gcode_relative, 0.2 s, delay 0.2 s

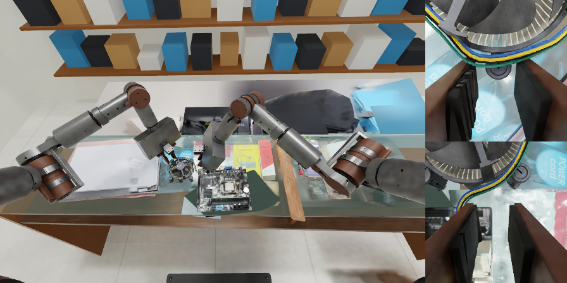R 566 53 53, 0 43 -90, 100 1 1, 19. L 593 178 37, -24 -24 -94, -72 70 0, 23. Base. Head 0 51. Camera 155 -1 683, 62 2 -78, -1 -100 -3

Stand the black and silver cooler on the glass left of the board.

T1 G91 G1 X-1.2 Y-5.9 Z6.3 A-0.1 B-0.2 C0.2 S17.9
T2 G91 G1 X-0.1 Y1.1 Z18.0 A0.1 B0.4 C-0.2 S22.5
